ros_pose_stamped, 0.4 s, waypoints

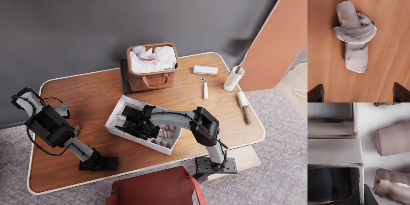R 140 43 63, -1 -1 -100, -34 -94 1, 3. L 165 532 127, -12 -6 -99, -89 -44 14, 74. Camera -183 7 956, 51 2 -86, 1 -100 -1
right_pose: {position: {x: 0.1399, y: 0.0432, z: 0.0635}, orientation: {x: 0.985, y: -0.172, z: -0.004, w: 0.005}}
right_gripper: {position: 0.0029}
left_pose: {position: {x: 0.1646, y: 0.5324, z: 0.1266}, orientation: {x: 0.848, y: -0.526, z: -0.036, w: 0.059}}
left_gripper: {position: 0.0742}

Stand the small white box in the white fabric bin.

right_pose: {position: {x: 0.1412, y: 0.0458, z: 0.0493}, orientation: {x: 0.985, y: -0.171, z: -0.012, w: 0.001}}
right_gripper: {position: 0.0000}
left_pose: {position: {x: 0.1641, y: 0.5325, z: 0.1266}, orientation: {x: 0.846, y: -0.528, z: -0.036, w: 0.061}}
left_gripper: {position: 0.0752}
